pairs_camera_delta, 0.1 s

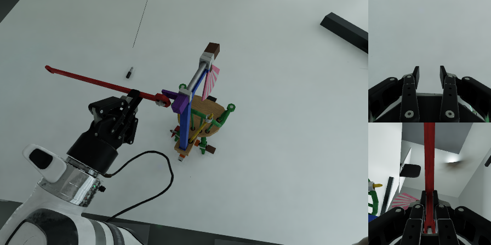R -103 -53 419, 45 -80 40, -22 -53 -82, 11. L -583 -118 553, -1 45 89, 100 8 -3, 39. Camera 756, 1 -45 -89

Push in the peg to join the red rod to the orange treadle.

R: position x=+3 y=+8 z=+9 rotation rx=-5.6 ry=+9.5 rz=-4.9 grip=-11 | L: position x=+0 y=+0 z=+0 grip=-1
